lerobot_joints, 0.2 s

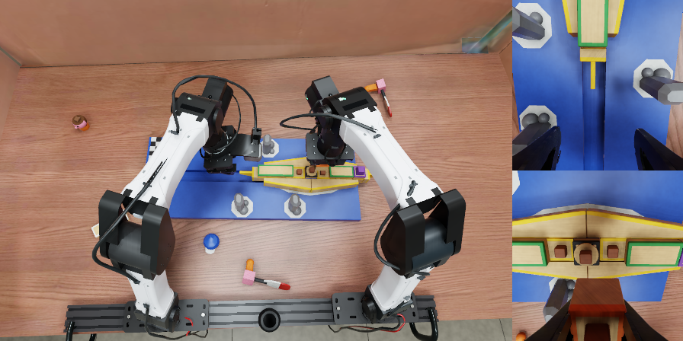R joints 18 109 95 -78 0 20, 338 -139 154, -1 -2 -100, -4 -100 2, 31. L joints -18 113 96 -70 13 73, 350 85 141, -2 -23 -97, -100 6 1, 57. Camera 32 32 909, 36 -1 -93, -4 -100 0
{"right_j1.pos": 18.1, "right_j2.pos": 108.9, "right_j3.pos": 95.2, "right_j4.pos": -77.7, "right_j5.pos": 0.1, "right_j6.pos": 20.2, "right_grip.pos": 33, "left_j1.pos": -18.5, "left_j2.pos": 112.5, "left_j3.pos": 96.0, "left_j4.pos": -70.5, "left_j5.pos": 13.2, "left_j6.pos": 73.4, "left_grip.pos": 61}

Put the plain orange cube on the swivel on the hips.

{"right_j1.pos": 18.2, "right_j2.pos": 110.1, "right_j3.pos": 95.1, "right_j4.pos": -75.8, "right_j5.pos": -0.8, "right_j6.pos": 20.5, "right_grip.pos": 18, "left_j1.pos": -18.5, "left_j2.pos": 112.6, "left_j3.pos": 96.5, "left_j4.pos": -70.8, "left_j5.pos": 13.2, "left_j6.pos": 73.4, "left_grip.pos": 61}
